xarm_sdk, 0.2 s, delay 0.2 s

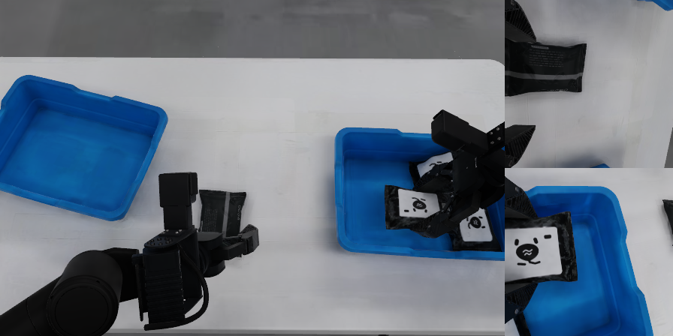R 465 -287 68, -10 45 -89, 97 -17 -19, 71. L 415 43 67, 57 -22 -79, -3 -97 24, 96. Camera 129 -21 845, 46 2 -89, 5 -100 0
right.set_servo_cartesian([464.7, -286.7, 68.1, -168.0, -24.6, 74.9])
right.set_gripper_position(567)
left.set_servo_cartesian([414.6, 43.2, 67.2, 163.1, -34.3, 7.8])
left.set_gripper_position(769)

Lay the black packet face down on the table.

right.set_servo_cartesian([458.8, -244.1, 106.9, -154.7, -34.4, 61.3])
right.set_gripper_position(248)
left.set_servo_cartesian([405.9, 27.3, 95.9, 142.5, -38.4, 19.5])
left.set_gripper_position(763)
